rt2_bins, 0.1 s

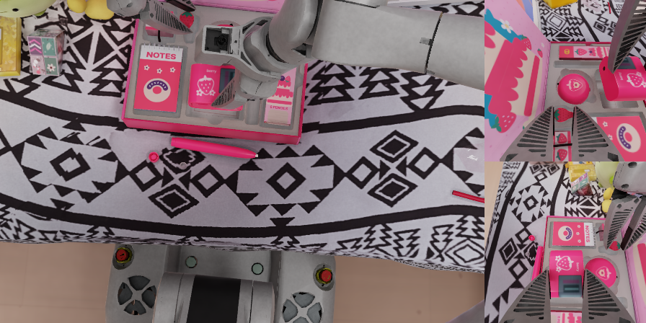R 437 19 133, 4 37 -93, 100 3 6, 63. L 561 97 93, -2 -54 -84, -100 2 1, 35. Base. Camera 130 -47 1084, 18 2 -98, 10 -100 0

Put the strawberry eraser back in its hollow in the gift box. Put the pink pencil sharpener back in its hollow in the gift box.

0 128 128 128 128 128 128 132 131 124 132 126 126 127 190 128 128 128
